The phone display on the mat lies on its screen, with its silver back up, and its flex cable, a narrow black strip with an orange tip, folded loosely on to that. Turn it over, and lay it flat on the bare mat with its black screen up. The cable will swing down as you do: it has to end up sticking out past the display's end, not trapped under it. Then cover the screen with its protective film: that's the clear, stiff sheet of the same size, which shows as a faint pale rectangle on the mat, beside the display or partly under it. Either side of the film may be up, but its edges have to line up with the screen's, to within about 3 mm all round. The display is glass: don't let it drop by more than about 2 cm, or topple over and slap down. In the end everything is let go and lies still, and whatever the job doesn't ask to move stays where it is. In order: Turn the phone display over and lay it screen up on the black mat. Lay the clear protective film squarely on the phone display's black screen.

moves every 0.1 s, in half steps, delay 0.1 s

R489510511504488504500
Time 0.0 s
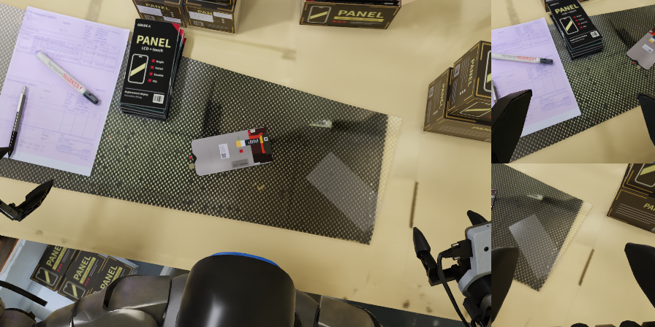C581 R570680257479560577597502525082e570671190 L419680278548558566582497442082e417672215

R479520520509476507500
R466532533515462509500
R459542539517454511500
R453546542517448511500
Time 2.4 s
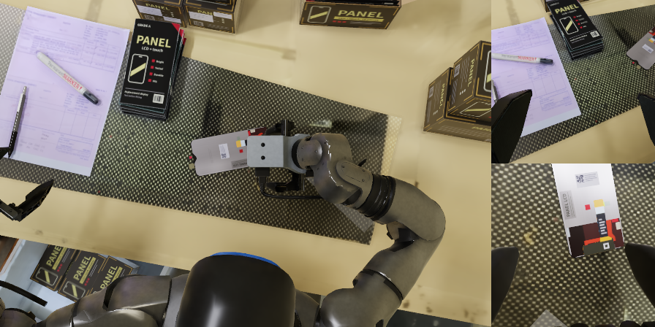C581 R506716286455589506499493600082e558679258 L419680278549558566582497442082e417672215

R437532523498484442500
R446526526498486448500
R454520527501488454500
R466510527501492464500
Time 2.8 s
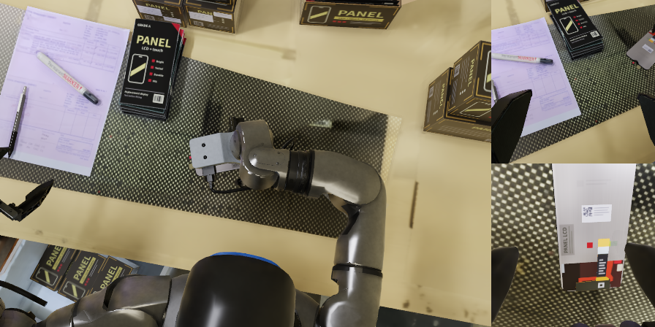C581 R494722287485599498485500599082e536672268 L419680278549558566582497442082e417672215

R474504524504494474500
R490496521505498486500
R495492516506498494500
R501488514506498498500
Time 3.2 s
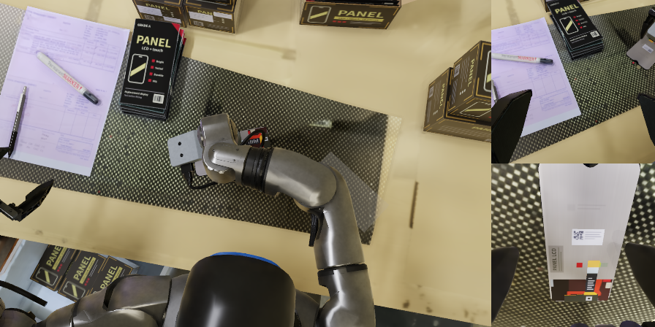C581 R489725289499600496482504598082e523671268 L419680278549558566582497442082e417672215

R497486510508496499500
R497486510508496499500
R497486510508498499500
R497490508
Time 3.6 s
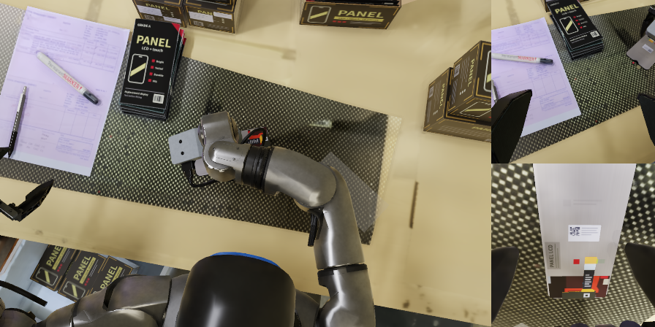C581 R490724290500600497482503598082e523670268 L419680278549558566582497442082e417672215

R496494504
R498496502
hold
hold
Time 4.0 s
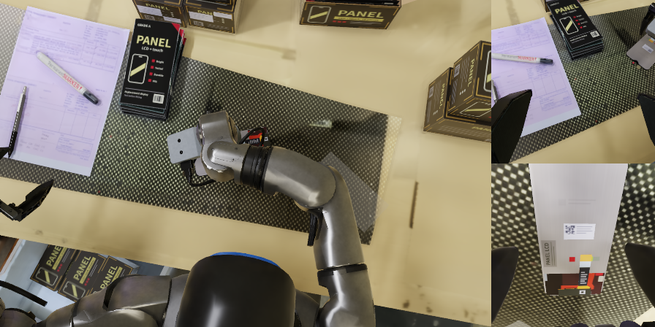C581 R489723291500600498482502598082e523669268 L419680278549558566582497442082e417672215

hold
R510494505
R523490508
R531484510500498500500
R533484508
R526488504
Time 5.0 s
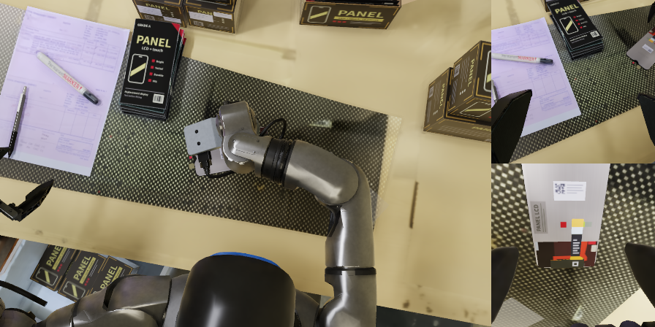C581 R497719294500600500481500598082e529666269 L419680278548558566582497442082e417672215

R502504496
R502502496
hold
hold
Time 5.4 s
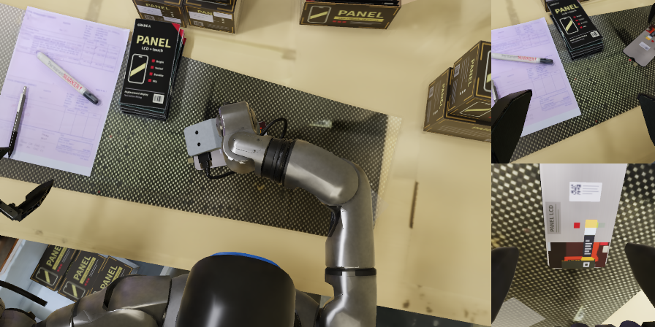C581 R497720294500600499481501598082e529665269 L419680278548558566582497442082e417672215

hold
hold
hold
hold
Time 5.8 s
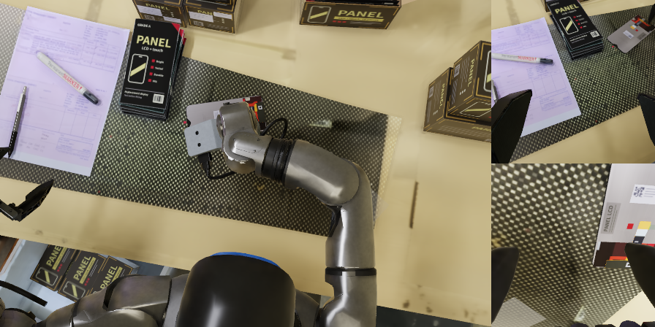C581 R497720293500600499481501598082e529665269 L419680278549558566582497442082e417672215

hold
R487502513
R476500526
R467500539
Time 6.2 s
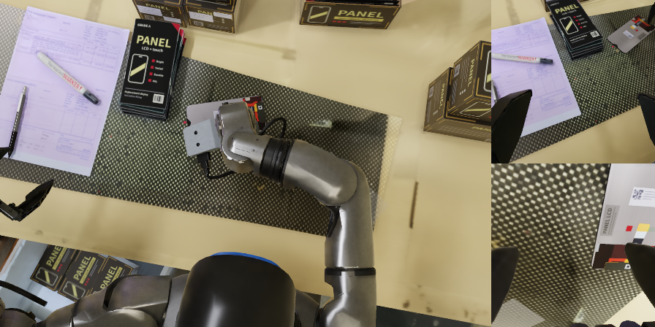C581 R496720294500600498480502598082e527666269 L419680278549558566582497442082e417672215

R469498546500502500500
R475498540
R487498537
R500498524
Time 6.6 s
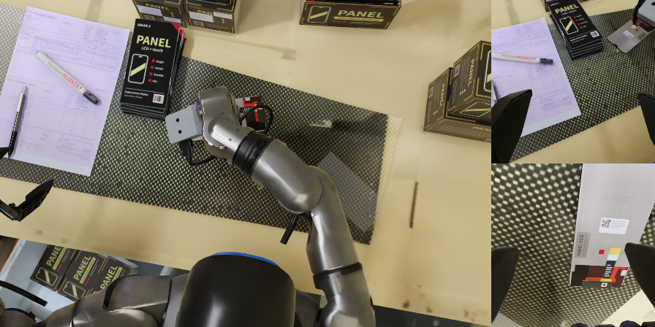C581 R488720299499600497480503598082e517667267 L419680278548558566582497442082e417672215

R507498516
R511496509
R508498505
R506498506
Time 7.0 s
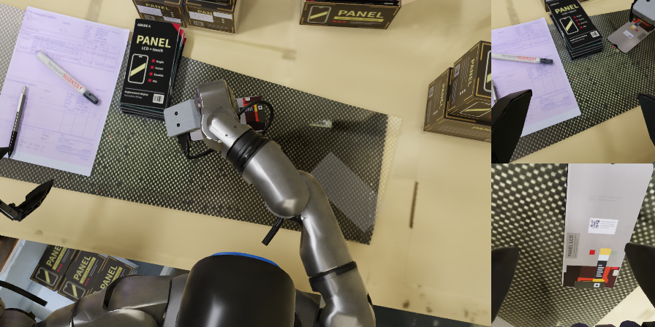C581 R488720301498600497481502598082e513668265 L419680278548558566582497442082e417672215

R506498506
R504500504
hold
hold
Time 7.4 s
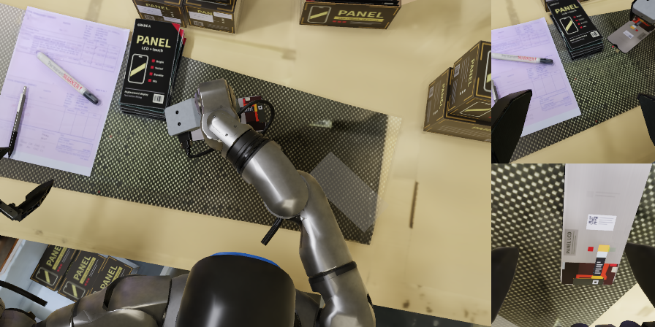C581 R489720302499600498481502598082e514668266 L419680278548558566582497442082e417672216

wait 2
R519480489 L529514512502508500500
R540458477 L558526526504516498500
R550446464495504514500 L599544541504528496500
R539450453490504527500 L620556547502534496500
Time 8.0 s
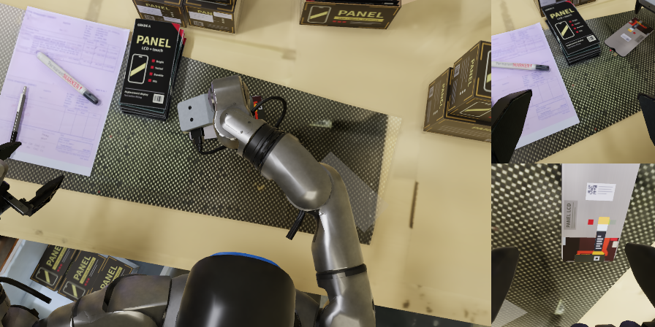C581 R496715302500600499484501599082e523664268 L424682281552556565579498439082e417674217

R531454462487508539500 L632566550502538496500
R526462466483510547500e597484487 L636568550502540496500
R520464472484512553500e593494479 L636568550502540496500
R520462472484512555500 L634568548502538496500e501496574
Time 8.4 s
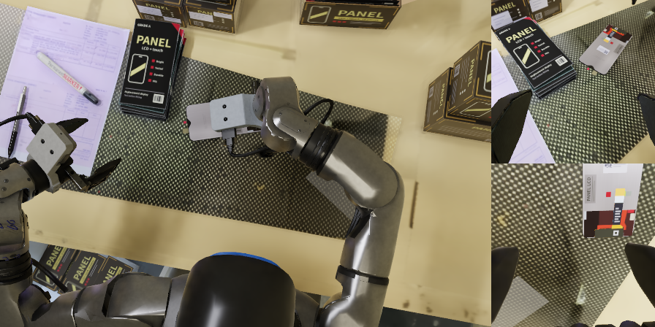C581 R505708297480598494492504600082e542660267 L445691291566552555564499423082e417679226

R516462475484510555500 L621566541496536502500e506484582
R518456479486512555500 L607564536493532509500
R521452482488512557500 L578560526488524523500
R523450482488512557500 L559562516481518536500
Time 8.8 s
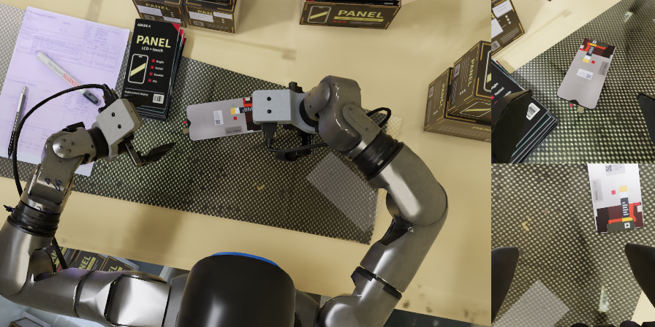C581 R512703294452587490501513599082e556662261 L467699300575553540546503411082e418678241

R521448482488512557500 L539562509478514550500
R523446484490512557500 L529560508476512556500
R527446488490514557500 L520560505474512558500
R529444490490516557500 L519554507476512560500
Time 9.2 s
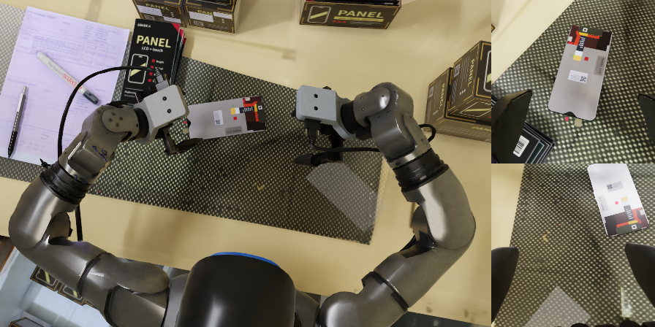C581 R519697291428568489506522597082e566665254 L477706303563573526534505406082e425676257

R529442490490516557500 L517550511478510560500
R531442490490516559500 L515546513480510560500
R529444490494514555500 L513542515482510559500
R529448492496514548500 L515536519486510559500
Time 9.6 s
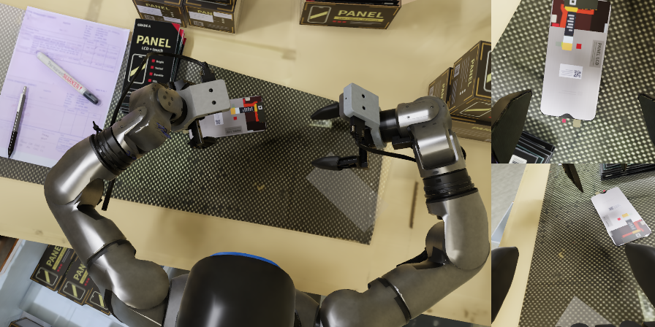C581 R525691289410543493509533594082e571668247 L483713304538592511523502403082e439673270

R522454494497510538500 L513532519488510553500
R516462497498508530500 L510526521490508549500
R508472499501504520500 L504514522495506536500
R504480500503502512500 L501506520498504528500
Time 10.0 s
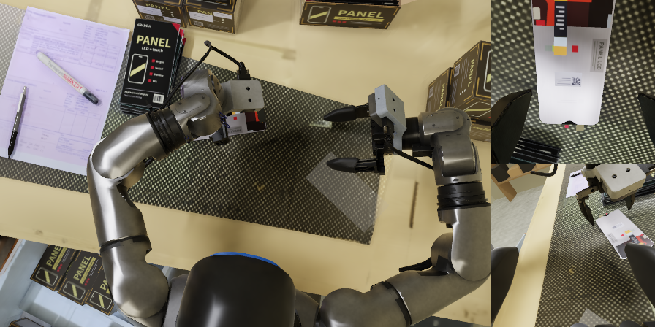C581 R529686288403525498508539592082e573669244 L488720305510599499515498401082e454670277

R500486500503500508500e502490496 L495496516503502516500
R500488498502500506500e502490496 L499490514505502508500
R500490498 L499484514506500504500
R498492500 L501484514508500501500
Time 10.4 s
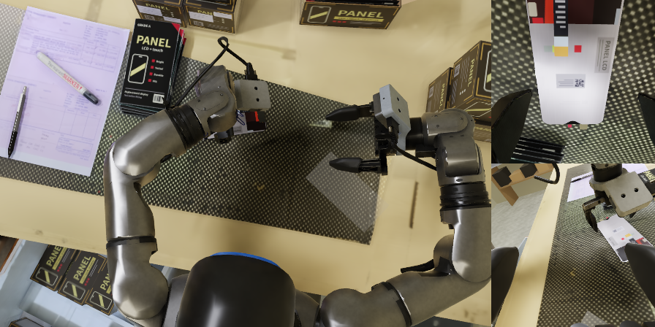C581 R530685288403523498508539592082e573668243 L487722306501600496514496401082e460669278

R498490502 L505484512508502501500
R498494500 L503484512508502499500
L503488510
L502494504
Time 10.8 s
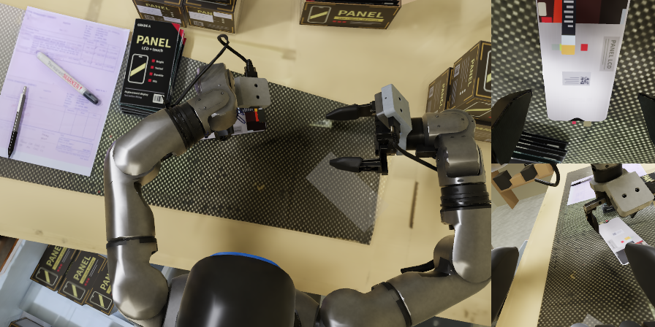C581 R530684288402521499508538592082e573669243 L487721307500600498514498401082e460669278

L502496504
hold
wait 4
L500514502
L500530502498502500500
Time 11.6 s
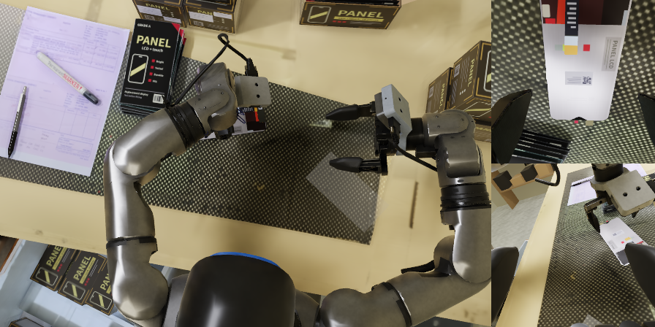C581 R529684288402521499507538592082e573668243 L487720308501600500514500401082e461669278

L500540502
L498542502
L496532502
L496524500
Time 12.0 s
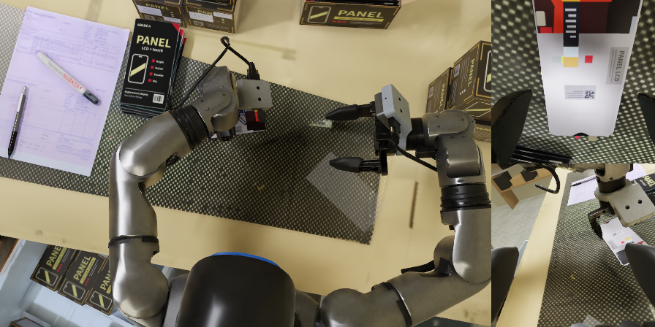C581 R529684288402521499507538592082e573668243 L488726308501600499512499401082e462672278

L496512500
L498508498
L496506498
L498506498
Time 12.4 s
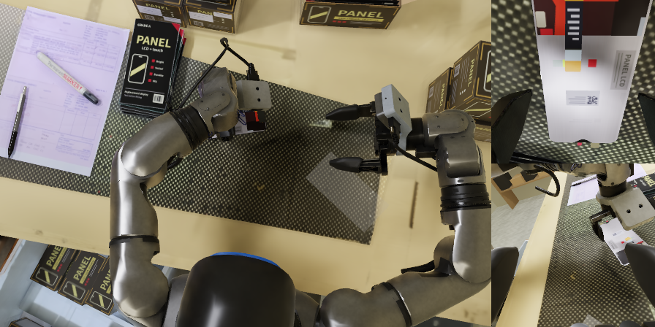C581 R529684288402521499507538592082e573668243 L488727308501600499512499401082e462673278

L498506498
L498504498
L498502498
hold
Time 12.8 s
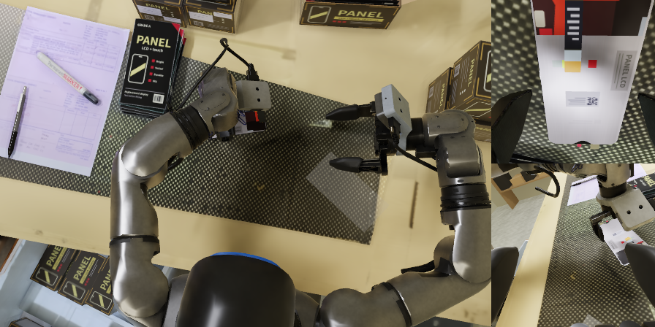C581 R529684288402521499507538592082e573668243 L488728308501600499513499401082e462673278

hold
L498506498500500502500
L498510498
L498510498
L500508498
L502508498
L502510500
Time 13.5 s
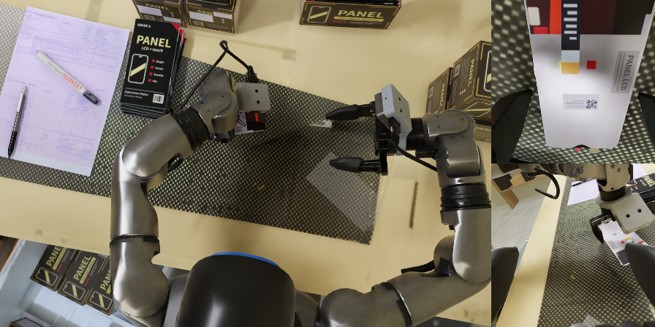C581 R529684288402521499507538592082e573668243 L487729308500600499513499401082e462674278

L500500500
hold
hold
hold
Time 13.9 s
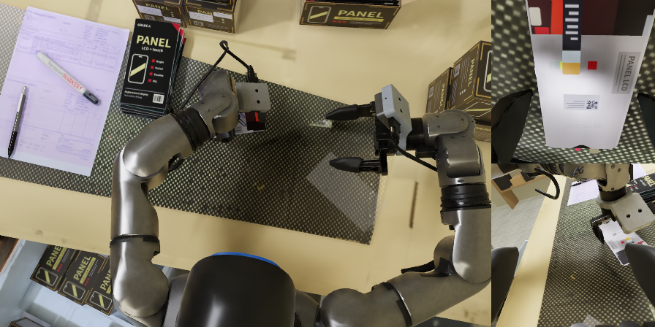C581 R529684288402521499507538592082e573668243 L487729308500600499513499401081e462674278

L498502500500500500486
L500504500500500500486
L500504500500500500491
L500504500500500500495
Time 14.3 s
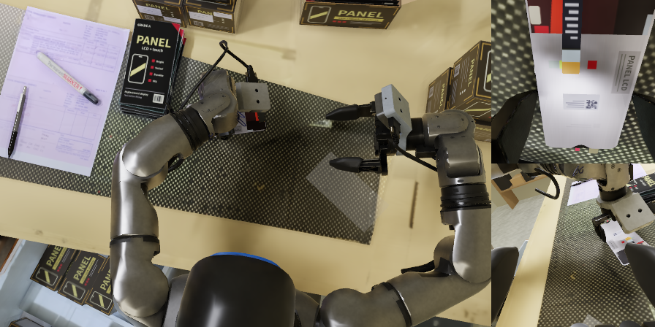C581 R529684288402521499507538592082e573668243 L487729308500600499513499401072e462674278

L500504498500500500495
L500502498500500500495
L500502498500500500505
hold
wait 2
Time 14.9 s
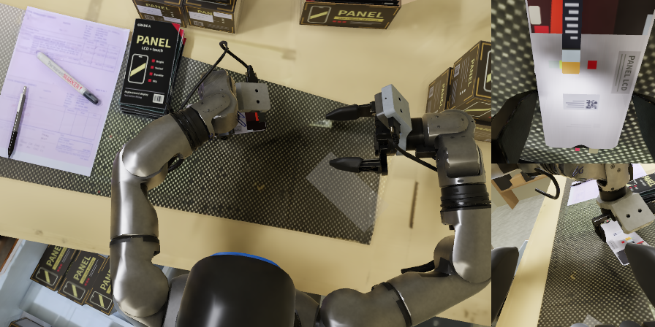C581 R529684288402521499507538592082e573668243 L487729308500600500513500401072e462674278

L500492500
L500482500
L500462498
L502442500504502500500
L506438500514510497500
L508444495520518497500
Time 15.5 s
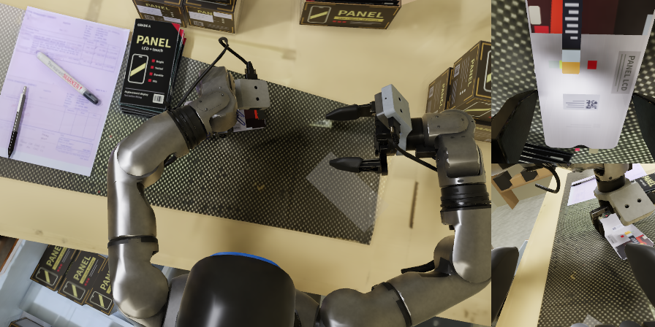C581 R529684288402521499507538592082e573668243 L487724308500600501512501401072e460671278

L514456493530526496500
L518462493538530493500
L520466495542534493500
L518468495542534493500
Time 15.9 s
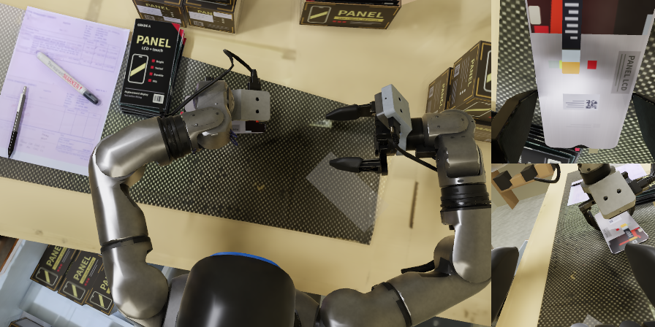C581 R529684288402521499507538592082e573668243 L487718307502598517498517402072e454668277

L520466495544534493500
L518466495543534491500
L520466495543534491500
L520464495543534491500
